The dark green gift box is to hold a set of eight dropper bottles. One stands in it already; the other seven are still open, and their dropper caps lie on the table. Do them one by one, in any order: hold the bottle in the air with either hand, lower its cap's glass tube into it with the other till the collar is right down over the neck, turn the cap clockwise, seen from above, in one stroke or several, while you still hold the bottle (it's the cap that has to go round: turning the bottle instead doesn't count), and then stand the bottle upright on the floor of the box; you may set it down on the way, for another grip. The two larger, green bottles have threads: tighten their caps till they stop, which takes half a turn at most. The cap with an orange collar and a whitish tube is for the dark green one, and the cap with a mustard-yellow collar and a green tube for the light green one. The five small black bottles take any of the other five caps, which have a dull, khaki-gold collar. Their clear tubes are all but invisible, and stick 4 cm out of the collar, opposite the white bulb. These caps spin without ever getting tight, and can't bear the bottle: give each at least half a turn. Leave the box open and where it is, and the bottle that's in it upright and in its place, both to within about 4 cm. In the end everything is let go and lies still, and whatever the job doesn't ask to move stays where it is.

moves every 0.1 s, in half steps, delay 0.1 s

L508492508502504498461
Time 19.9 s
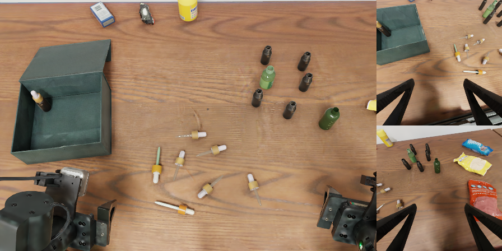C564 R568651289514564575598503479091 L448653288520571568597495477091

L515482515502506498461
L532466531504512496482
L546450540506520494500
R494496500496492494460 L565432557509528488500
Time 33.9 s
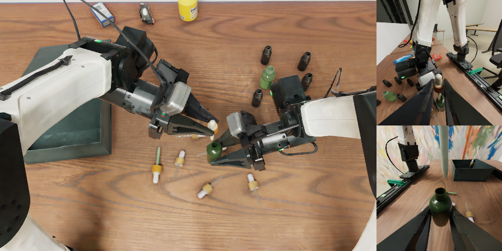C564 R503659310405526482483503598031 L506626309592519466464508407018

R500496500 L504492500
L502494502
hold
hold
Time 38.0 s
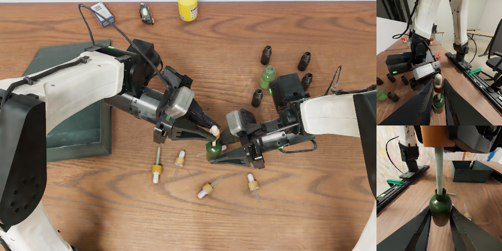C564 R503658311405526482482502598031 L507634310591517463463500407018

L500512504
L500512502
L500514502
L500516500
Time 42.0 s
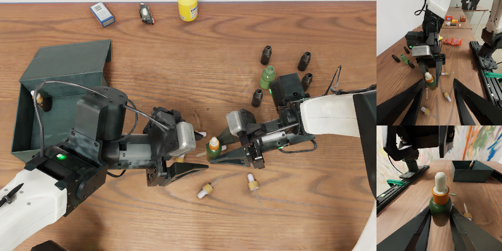C564 R503658311405526482482502598031 L502637302586546521523502403053

L494486540479390529500
L501478556485388525500
L507468566491386520500
L504490578493396514493
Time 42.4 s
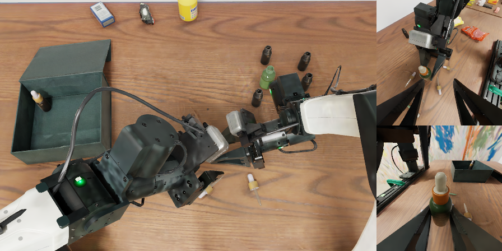C564 R503658311405526482482502598031 L506641302559569543560498420053

L500506586498408508493
L495514572504434500488
L496514550508458496491
L502488532512476491500
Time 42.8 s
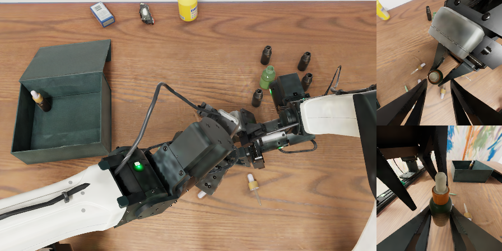C564 R503658311405526482482502598031 L507648311537574556583500445039

L497486520508484496500
L495486514508488498500
L495486512508490498500
L497484512508492498500
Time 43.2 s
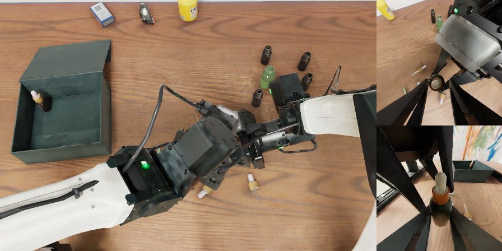C564 R503658311405526482482502598031 L507648312536573558585500447039

L494484510506492500500
L496486508506494500500
L498486506504496498500
L502488504
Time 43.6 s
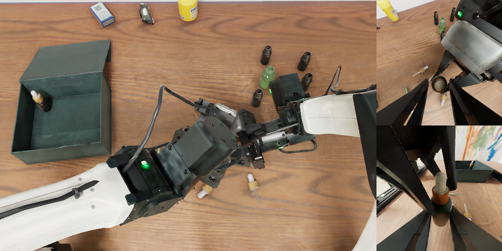C564 R503658311405526482482502598031 L506648313534572560587501450039

L504488502
L504488500
L504490500
L504490500
L504490502
L504490500
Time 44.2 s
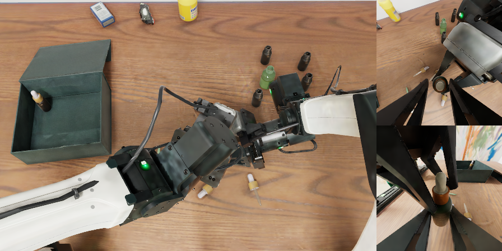C564 R503658311405526482482502598031 L506648313534572561587501451039

L504492500
L504496500
hold
hold
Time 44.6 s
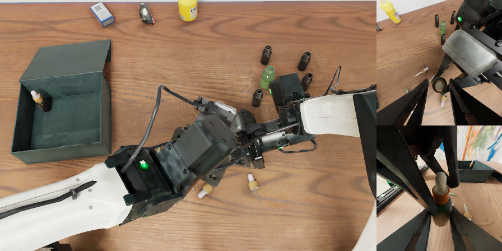C564 R503658311405526482482502598031 L506647314534571561587501450039

hold
L500500500500502500470
L500500500500500500470
L500502500500500500487
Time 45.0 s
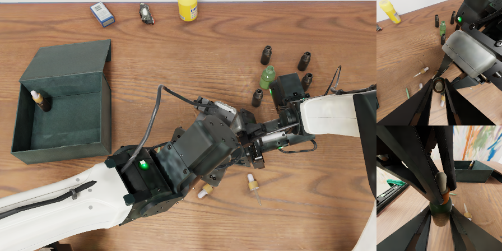C564 R503658311405526482482502598031 L506646313535571561587500450018

L498502500500500502491
L498502500500500502491
L498502500500500502491
L496500500502510500490
L494500500502522498490
L496504496502538498490
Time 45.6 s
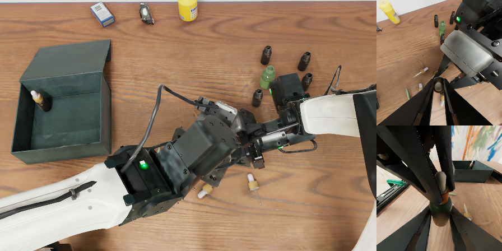C564 R503658311405525482482502598031 L507646313537571560585500447018

L498510492500552500490
R500506498 L502514492500560504490
R500506498 L504516492500564506490
R502506498 L506512494502566504490
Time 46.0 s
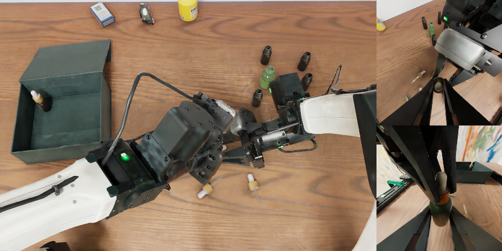C564 R503658311405525482482501598031 L507646313551571548570498428018

R502504498 L508506496504566502490
R500504498 L508506496504566502490
R500504498 L508504496504566502490
L508504496504566500490
